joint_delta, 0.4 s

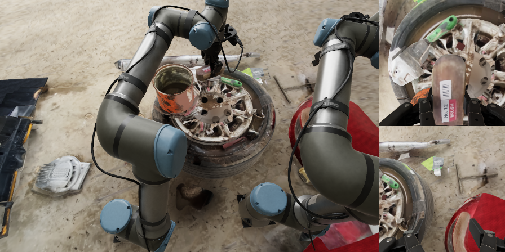R joints -116 -86 -86 -84 106 -25, 439 -560 421, 34 14 -93, 2 -99 -14, 76. L joints -117 -112 -60 -98 92 43, 522 -132 355, 0 0 -100, -94 -35 0, 47. Camera -160 11 1053, 51 -3 -86, -10 -99 -2

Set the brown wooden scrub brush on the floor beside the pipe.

R500500500500500500501 L588501561462509653460
